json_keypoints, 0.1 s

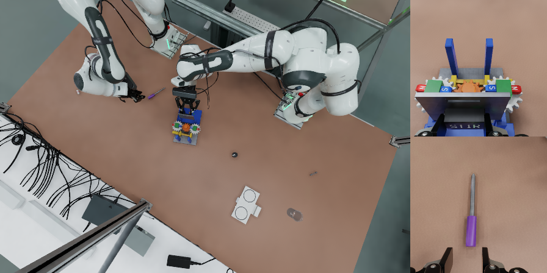R 421 -379 81, -43 17 -89, 37 93 0, 36. L 389 -50 123, 65 25 -71, 35 -94 -1, 44. Camera 594 201 971, -16 -10 -98, -51 86 -1
{"right": {"points": [472.0, -399.4, 188.0, 410.4, -404.6, 81.4, 431.3, -353.0, 81.4]}, "left": {"points": [310.4, -80.4, 208.1, 400.2, -79.9, 122.3, 377.5, -19.9, 122.9]}}

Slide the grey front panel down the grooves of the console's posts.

{"right": {"points": [472.2, -399.3, 188.2, 410.7, -404.3, 81.6, 431.4, -353.1, 81.6]}, "left": {"points": [310.0, -80.4, 205.8, 393.0, -61.1, 120.5, 384.6, -38.7, 120.7]}}
